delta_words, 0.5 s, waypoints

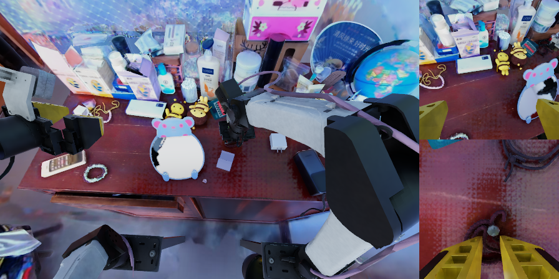R 71 538 293, -2 97 23, 99 -1 12, 18. L -273 296 213, 32 58 75, 94 -8 -34, 92. Camera 556, -2 88 47, 100 2 0

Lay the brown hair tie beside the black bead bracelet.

R right 3 down 11 near 7 tipnear 2 close 16 L right 0
